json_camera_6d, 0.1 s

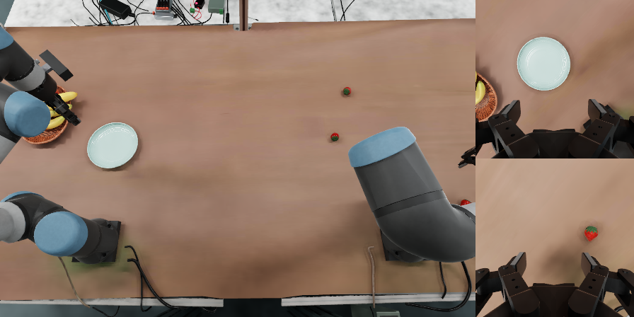R 748 47 898, 2 37 93, 66 69 -29, 70. L -490 -132 816, 2 38 93, 73 62 -27, 85. Camera 1033, -2 -37 -93
{"right": {"position": [0.748, 0.047, 0.898], "rotation": [0.752, -0.619, 0.229, 0.659, 0.693, -0.292], "gripper": 0.070}, "left": {"position": [-0.490, -0.132, 0.816], "rotation": [0.681, -0.684, 0.262, 0.732, 0.625, -0.272], "gripper": 0.085}}

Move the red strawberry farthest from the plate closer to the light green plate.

{"right": {"position": [0.798, 0.113, 0.938], "rotation": [0.776, -0.588, 0.228, 0.631, 0.716, -0.300], "gripper": 0.070}, "left": {"position": [-0.490, -0.132, 0.816], "rotation": [0.681, -0.684, 0.262, 0.732, 0.625, -0.272], "gripper": 0.085}}
